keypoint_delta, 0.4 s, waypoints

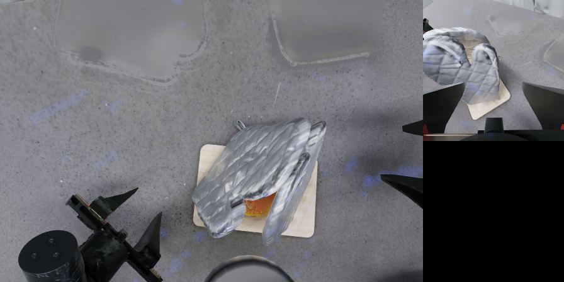R 245 486 75, -74 60 29, 53 27 80, 83. L -103 602 11, 41 65 64, 67 26 -69, 51. Camera 723, 0 98 18, 100 0 0

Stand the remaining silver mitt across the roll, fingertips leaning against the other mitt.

R500500500498499496502501504 L486493509504504491500504500
